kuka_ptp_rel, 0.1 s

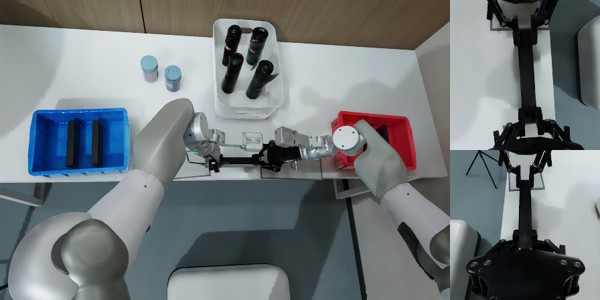R joints 70 12 -108 -24 60 -14 61, 529 -16 52, -2 75 -66, 100 2 0, 15. L joints -81 19 113 -47 -46 12 -54, 526 98 52, 0 -40 -92, -100 -3 1, 15. Camera 298 210 875, 29 -15 -94, -2 -99 15

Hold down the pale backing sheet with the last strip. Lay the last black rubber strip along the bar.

R: GRIP(26.5)
L: PTP_REL {A1 -0.07, A2 0.04, A3 0.02, A4 -0.16, A5 -0.02, A6 0.10, A7 0.07}
L: GRIP(27.1)
